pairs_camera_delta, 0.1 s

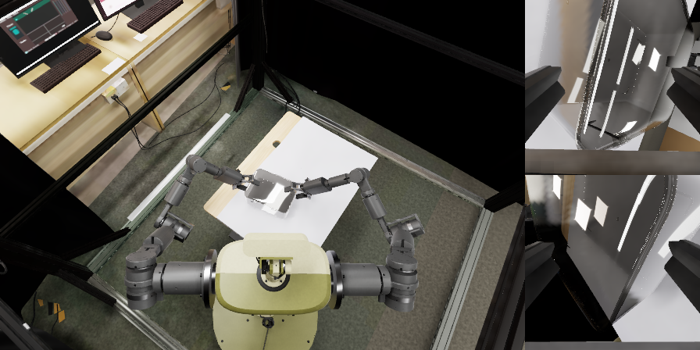R 136 92 1405, -75 26 60, 65 39 65, 78. L -46 58 1418, 74 34 58, 67 -30 -67, 78. Camera 1387, 1 -46 -89

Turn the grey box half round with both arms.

R: position x=-1 y=-13 z=+5 rotation rx=+0.5 ry=-0.7 rz=-0.2 | L: position x=+1 y=+13 z=-6 rotation rx=-0.1 ry=+0.1 rz=+0.0
